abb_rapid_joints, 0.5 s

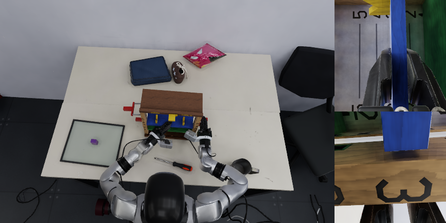R joints -48 -55 59 -22 -11 58 -23, 388 -166 135, 100 1 -1, 1 -3 100, 16. L joints -43 39 -40 -8 44 6 -5, 363 -11 137, 73 -68 0, -1 0 -100, 13. Camera -18 10 1096, 42 -1 -91, 3 -100 2
T_ROB_R: MoveAbsJ [-48.4,-54.9,59.2,-21.9,-10.8,58.0,-23.0], vmax, fine, tool0;
T_ROB_R: g_MoveTo 16.0;
T_ROB_L: MoveAbsJ [-42.8,38.9,-40.5,-7.7,44.5,5.8,-5.3], vmax, fine, tool0;
T_ROB_L: g_MoveTo 12.9;

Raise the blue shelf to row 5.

T_ROB_R: MoveAbsJ [-45.9,-59.3,56.7,-20.4,-9.3,55.2,-24.1], vmax, fine, tool0;
T_ROB_R: g_MoveTo 11.9;
T_ROB_L: g_MoveTo 0.0;
